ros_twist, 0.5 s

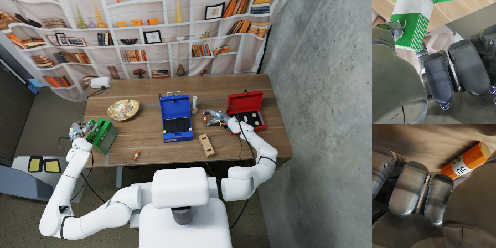R 596 -204 9, 3 50 -87, -100 5 0, 82, tips -66 -113 237, -66 -211 235, -27 -142 136, -6 -143 132, 16 -145 129. L 484 520 260, 58 -35 -74, 28 93 -23, 15, tips -46 157 224, -45 181 225, -21 153 127, 0 156 123, 20 157 118. Camera -143 -14 1345, 47 -3 -88, -8 -100 -1

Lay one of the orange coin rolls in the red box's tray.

right_twist: {linear: {x: -0.001, y: 0.000, z: -0.002}, angular: {x: 0.00, y: 0.00, z: 0.00}}
right_gripper: {position: 0.085}
right_thumb: {thumb_x: 0.000, thumb_y: 0.000, thumb_z: 0.000}
right_index: {index_x: 0.000, index_y: 0.000, index_z: 0.000}
right_middle: {middle_x: 0.000, middle_y: 0.000, middle_z: 0.000}
right_ring: {ring_x: 0.000, ring_y: 0.000, ring_z: 0.000}
right_little: {little_x: 0.000, little_y: 0.000, little_z: 0.000}
left_twist: {linear: {x: 0.007, y: 0.015, z: -0.016}, angular: {x: 0.00, y: 0.00, z: 0.00}}
left_gripper: {position: 0.000}
left_thumb: {thumb_x: 0.000, thumb_y: 0.000, thumb_z: 0.000}
left_index: {index_x: 0.000, index_y: 0.000, index_z: 0.000}
left_middle: {middle_x: 0.000, middle_y: 0.000, middle_z: 0.000}
left_ring: {ring_x: 0.000, ring_y: 0.000, ring_z: 0.000}
left_little: {little_x: 0.000, little_y: 0.000, little_z: 0.000}
